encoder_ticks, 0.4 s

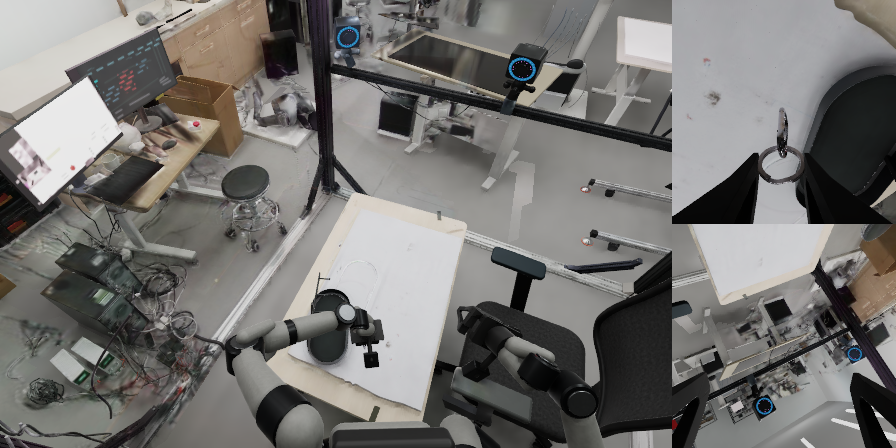R joints 52 67 127 -140 23 -44 -76, 282 -252 501, 79 12 -60, 23 85 47, 89. L joints -58 31 -78 -103 -42 -16 -70, 377 -7 159, 9 0 -100, -9 100 -1, 28. Camera -89 72 1293, 65 1 -76, -2 -100 -2
2644,2813,3489,452,2313,1550,1185,89,1383,2399,1165,881,1570,1865,1250,28

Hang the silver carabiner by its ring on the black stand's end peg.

2644,2813,3489,452,2313,1550,1185,89,1405,2465,1191,802,1614,2049,1192,23
